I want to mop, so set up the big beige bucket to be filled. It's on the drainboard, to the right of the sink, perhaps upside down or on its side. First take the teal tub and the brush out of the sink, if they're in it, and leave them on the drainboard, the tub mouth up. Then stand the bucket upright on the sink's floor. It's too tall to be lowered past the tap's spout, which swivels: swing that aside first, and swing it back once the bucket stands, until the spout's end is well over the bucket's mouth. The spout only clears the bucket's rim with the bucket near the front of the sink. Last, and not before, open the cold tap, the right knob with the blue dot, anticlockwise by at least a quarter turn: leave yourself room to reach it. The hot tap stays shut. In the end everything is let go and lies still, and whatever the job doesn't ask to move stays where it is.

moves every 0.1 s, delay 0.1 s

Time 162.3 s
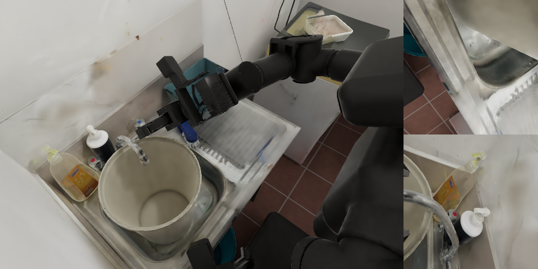C554 R465629344420559496536554576055e579613395 L517677278508574566590466526107e587642213

hold
R498502503500500501500e501502500
R492507513503502503500e501506498
R484517527507505504500e502511496
R480528537510506503500e502515493
R480538542513506503500e502518491
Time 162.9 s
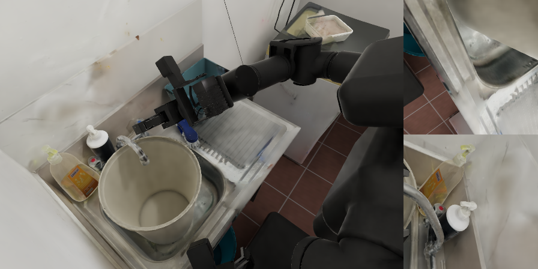C554 R460632351416555503536550579055e579616394 L517677278508574566590466526107e587642213

R483546547515506502500e504521490
R489554548516505499500e504522489
R495558546516504496500e505521489
R500557542516503495500e504519489
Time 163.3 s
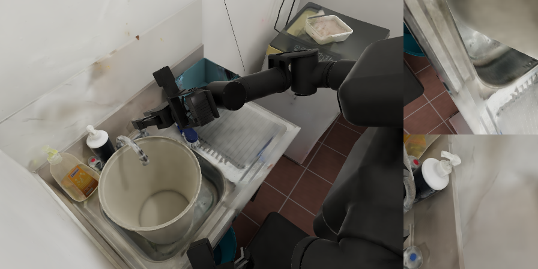C554 R453649370415549521540532586055e580623390 L517677278508574566590466526107e587642213

R504552534514502495500e504516490
R506543525511501495500e503513492
R505528514506501496500e502508494
R503513505e500504497
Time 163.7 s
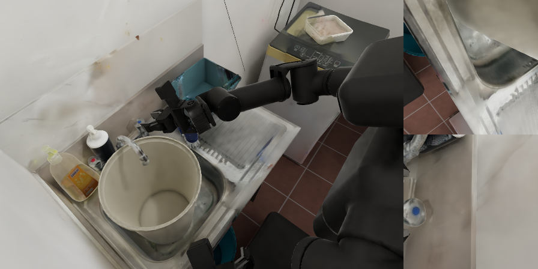C554 R454667383419548532543513590055e582629387 L517677278508574566590466526107e587642213

R500503501
hold
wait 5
R496505502
R492509503
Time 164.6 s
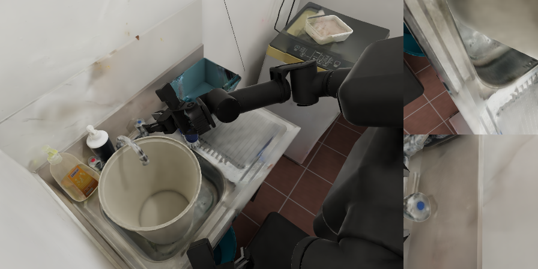C554 R454669384419549533543512589055e581629386 L517677278508574566590466526107e587642213

R491510504
R490509504
R490508505
R491505505
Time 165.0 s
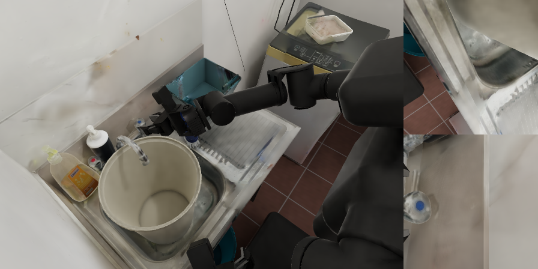C554 R451673385419549533543512589055e578629383 L517677278508574566590466526107e587642213

R492505504
R492505504
R493505503e490493495
R493504503e491492496
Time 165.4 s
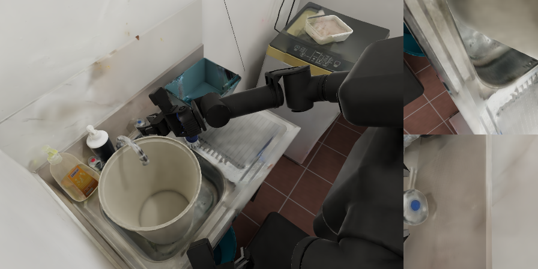C554 R448676386419550533544512589055e575628380 L517677278508574566590466526107e587642213

R493502504
R494502503
R495503503
R495502502
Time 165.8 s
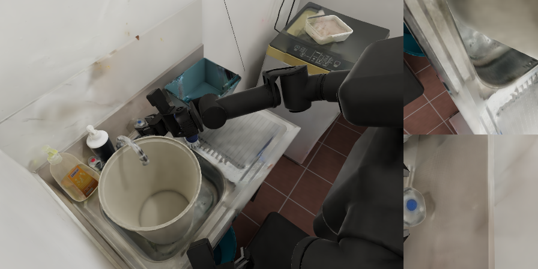C554 R445679387419549533543512589055e572627378 L517677278508574566590466526107e587642213

R496502502
R496501502
R496501503
R497500502
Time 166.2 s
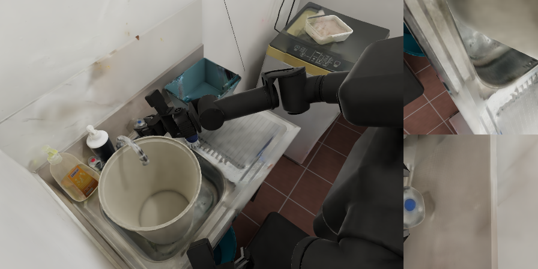C554 R444680388420550533543512589055e571626376 L517677278508574566590466526107e587642213

R498499501501500500495
R499498501501499500495
R499498500501498500493
R499498500501498500493
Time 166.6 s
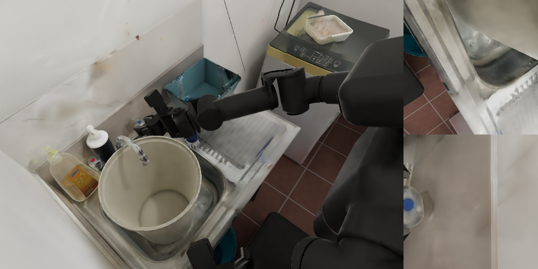C554 R443680388419550532543511590050e570625376 L517677278508574566590466526107e587642213

R499498499504492498493
R499498499507485495493
R499498498508483494493e498481515
R499497498509483493495
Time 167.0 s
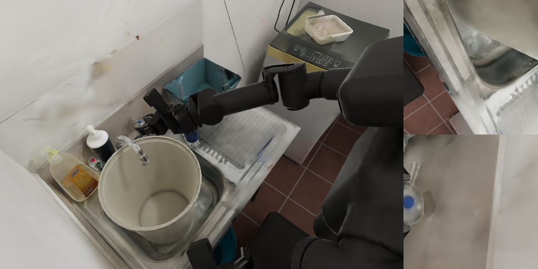C554 R444681389418552525531504595046e570623378 L517677278508574566590466526107e587642213

R499497498510483493495
R499496498509483493506
R498496497509483494500
R498496497509483494500
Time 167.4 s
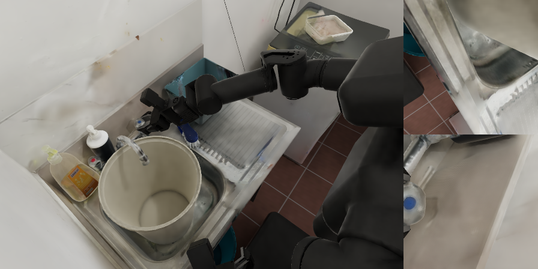C554 R444681390420558513508489599045e568616381 L517677278508574566590466526107e587642213

R498496496510484495500
R498496495510484497500
R498497495510483498500
R498498495510483498500
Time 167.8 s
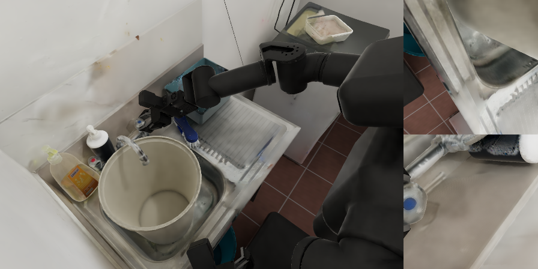C554 R445681390422562504485475595044e566612381 L517677278508574566590466526107e587642213

R498498494510483499500
R498498493510483500500
R499500493505490500519
R499500494501497500519
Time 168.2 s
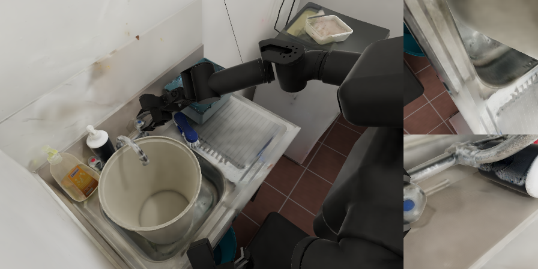C554 R444680390423563495464462585049e565610381 L517677278508574566590466526107e587642213

R499500495495506500513
R500501500491513499500
R501501499489515500500
R501501499489516502500
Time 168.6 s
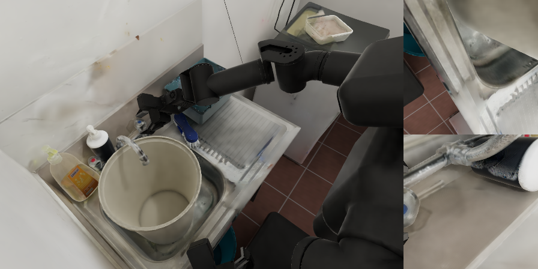C554 R443679388422562500477470593061e565611380 L517677278508574566590466526107e587642213

R501502499489516503500
R502502499489516503500
R502503499489515504500
R501503499489515505500e508518499
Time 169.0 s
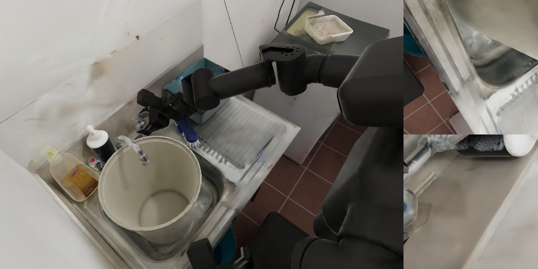C554 R443679388420559509498483598061e567613381 L517677278508574566590466526107e587642213

R502503499490515506500e509520498
R502504498490515507500
R502504499491516507495
R502504498491516507495
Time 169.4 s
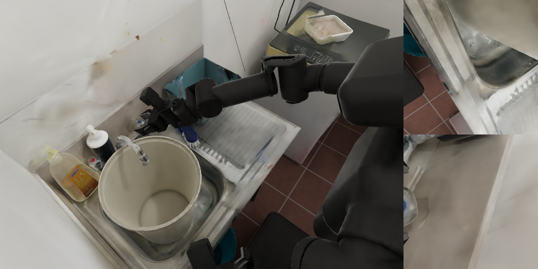C554 R443679389418553521522496597061e569620380 L517677278508574566590466526107e587642213

R501503495491515506493
R501504496491515505494
R500503497494509502493
R501504498498502500493
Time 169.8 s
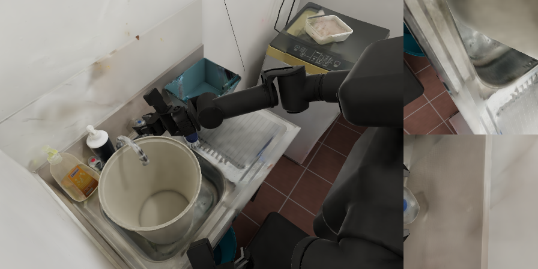C554 R443679388419549532542510590053e570625376 L517677278508574566590466526107e587642213

R501502501501499500493
R501502501501498500493
R501502500504492497493
R501501499507486495493
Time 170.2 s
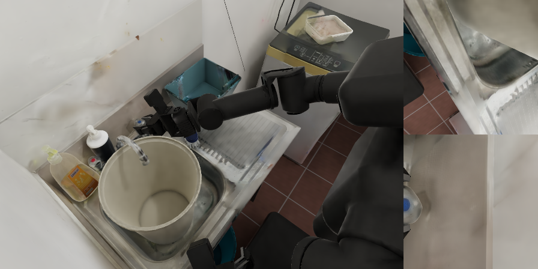C554 R443680389419550531539508592044e570624376 L517677278508574566590466526107e587642213

R500499499508483494493
R500498499508483493495
R499498499509483492495
R499498499509483493506
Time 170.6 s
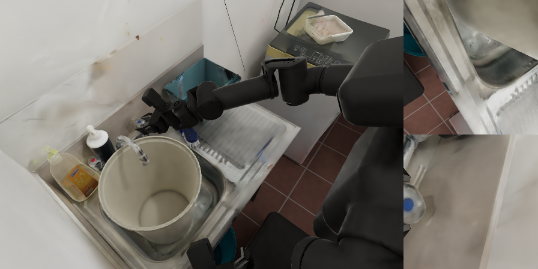C554 R444681389419556517517494598044e569620380 L517677278508574566590466526107e587642213

R499497499509484494500
R499497498510484494500
R499498498510483495500
R499498497510483496500
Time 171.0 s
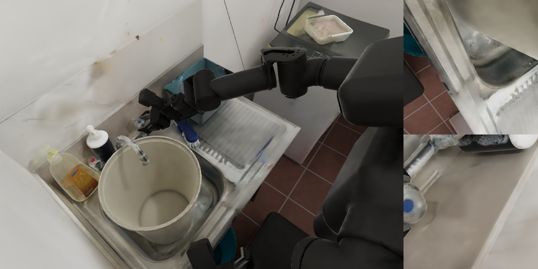C554 R444681389421561508496482598043e567615381 L517677278508574566590466526107e587642213

R499498497511483498500
R498498497511483498500
R499499496511483499500
R499499496511484500500
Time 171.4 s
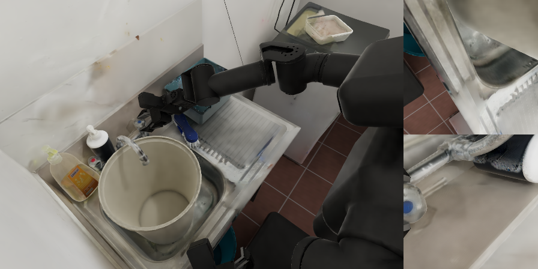C554 R444680390422563499473468591043e566612381 L517677278508574566590466526107e587642213

R500500496505491500519
R500500496501497500519
R500500498500499500514
hold
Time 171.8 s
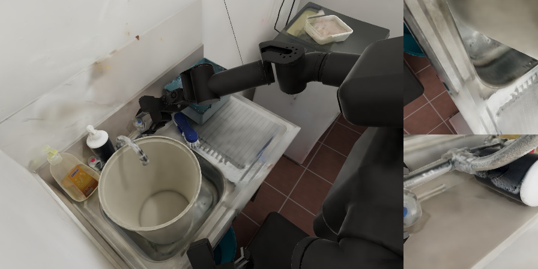C554 R444680388422563494463462585060e565611380 L517677278508574566590466526107e587642213

hold
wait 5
R500500500495507500500
R500499500491514500500
R500500497489515501500
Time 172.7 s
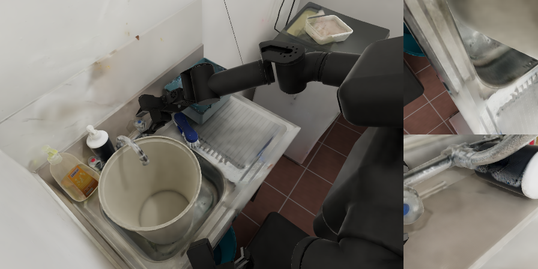C554 R444680389422563499472467590062e565611381 L517677278508574566590466526107e587642213

R500501495488515501500
R500502497488516502500
R499501496489516504500
R501502497490515505500
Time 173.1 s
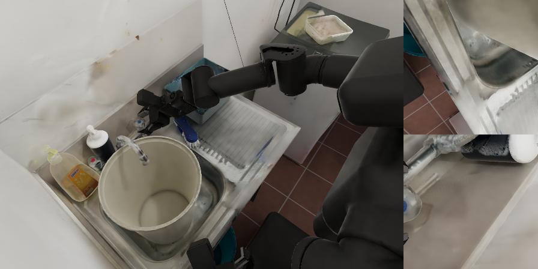C554 R443679389420560508496481598062e567614381 L517677278508574566590466526107e587642213

R502503496490515505500
R501502497490515506500
R500502496490515507500
R501503497490515507495
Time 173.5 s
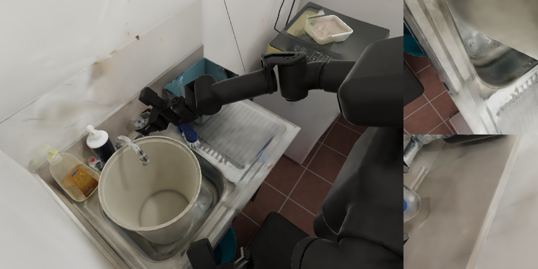C554 R443679389418555518516493598062e569618380 L517677278508574566590466526107e587642213

R501504496491516507495
R500503494491516506493
R500503493490515505494
R500503496494508503493
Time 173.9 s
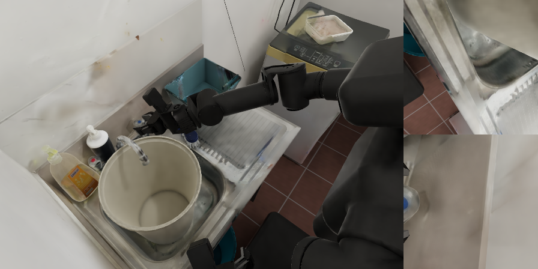C554 R443679389419549532541509591054e570624377 L517677278508574566590466526107e587642213

R501504497498502500493
R501502499500499500493
R500501498501499500493
R500501497504492497493
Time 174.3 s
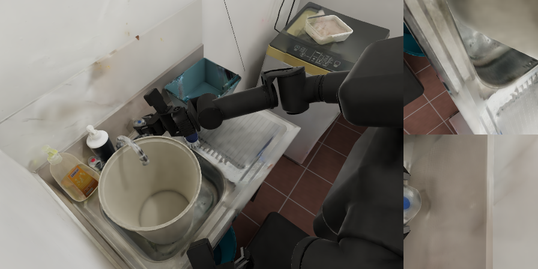C554 R443679389419549533543510590046e570625376 L517677278508574566590466526107e587642213

R500501497506485495493
R501500497508483494495
R500499497508483493495
R500499497508483492506
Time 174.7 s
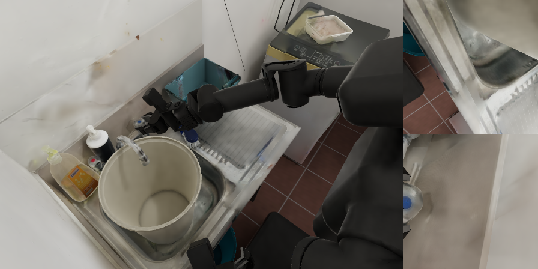C554 R444680389418553520523498597046e570621380 L517677278508574566590466526107e587642213

R500498497509484492500
R499498497510484494500
R499498497510483494500
R499498496510483495500
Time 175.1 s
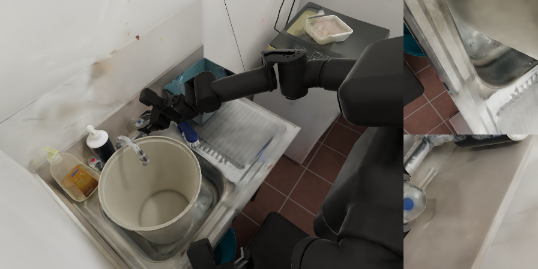C554 R444681390420559510502486599046e568616381 L517677278508574566590466526107e587642213

R498498496510484496500
R498498495510483498500
R498498495510483498500
R498498495511483499500
